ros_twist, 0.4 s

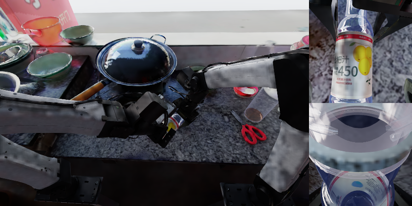R 265 -59 53, -13 42 -90, -69 -69 -22, 64. L 202 -2 107, 46 -45 -77, -69 -72 1, 98. Camera -79 0 566, 65 5 -75, 5 -100 -3

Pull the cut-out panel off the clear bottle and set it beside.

right_twist: {linear: {x: 0.020, y: 0.012, z: 0.018}, angular: {x: 0.04, y: -0.10, z: 0.00}}
right_gripper: {position: 0.057}
left_twist: {linear: {x: 0.014, y: -0.003, z: -0.015}, angular: {x: -0.02, y: -0.02, z: 0.01}}
left_gripper: {position: 0.098}
